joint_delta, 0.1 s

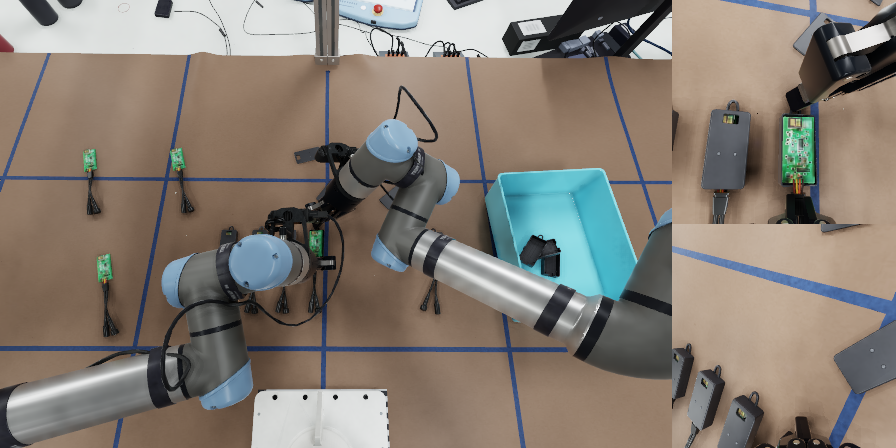R joints 35 -39 53 -36 132 58, 480 14 16, -18 47 -86, 31 -80 -51, 0. L joints -19 -128 -89 -111 -93 -81, 377 18 29, 21 -21 -96, -1 -98 21, 12. Camera 193 -21 796, 34 -1 -94, -1 -100 1

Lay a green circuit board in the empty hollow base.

R500500500500500500499 L489491512508464501488
